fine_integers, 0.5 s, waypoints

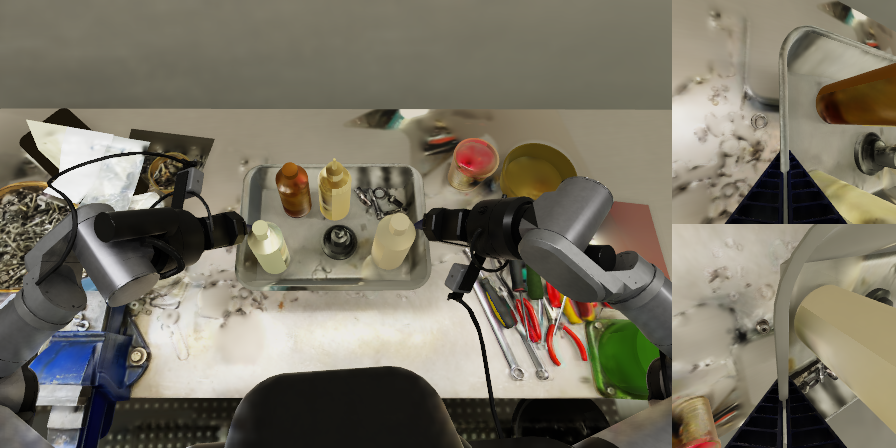R 396 -198 160, 28 43 -86, 6 88 47, 5. L 421 121 160, 43 -45 -79, -6 -88 47, 5. Camera 145 -24 866, 36 -3 -93, -8 -100 0
39644,-19816,16030,1873,27917,6793,532,42060,12119,16030,25820,672,5994,537

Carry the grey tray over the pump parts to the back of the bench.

56461,-20413,15653,1850,27738,6802,0,58956,11571,15817,25737,687,6219,0
